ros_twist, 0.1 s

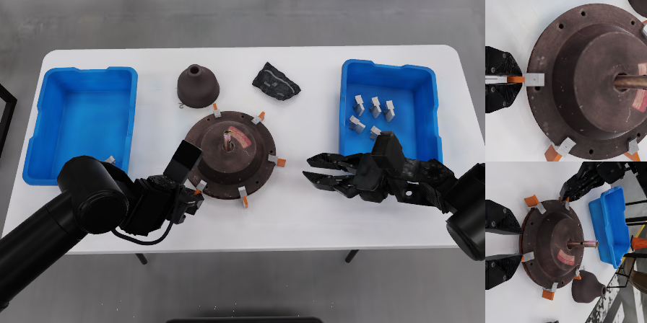R 424 -148 135, 35 76 -55, 91 -41 0, 25. L 393 115 41, 34 -23 -91, -56 -83 -1, 7. Camera 147 5 864, 38 -1 -93, -1 -100 0

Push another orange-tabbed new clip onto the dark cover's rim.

right_twist: {linear: {x: 0.000, y: 0.000, z: 0.000}, angular: {x: 0.00, y: 0.00, z: 0.00}}
right_gripper: {position: 0.025}
left_twist: {linear: {x: -0.002, y: -0.026, z: 0.004}, angular: {x: 0.02, y: -0.01, z: 0.19}}
left_gripper: {position: 0.000}
